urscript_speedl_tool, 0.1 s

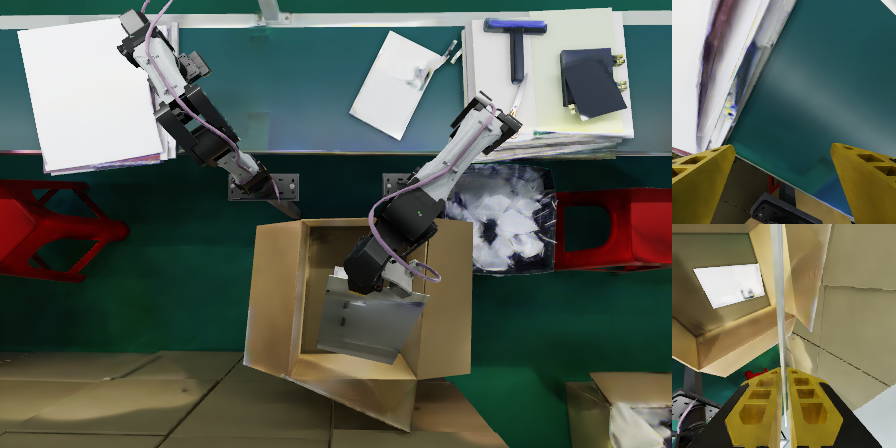R 26 741 -71, -28 76 -58, -16 -64 -75, 3. L -423 897 453, -10 98 15, 82 -1 58, 94. Camera 1021, -2 100 8, 100 2 0

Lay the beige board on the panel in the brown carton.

speedl(in_tool([0.009, -0.131, 0.212, -0.06, 0.08, -0.06]), a=5) # right
rq_move(255) # right
speedl(in_tool([0.000, 0.000, 0.000, 0.00, 0.00, 0.00]), a=5) # left
rq_move(0) # left
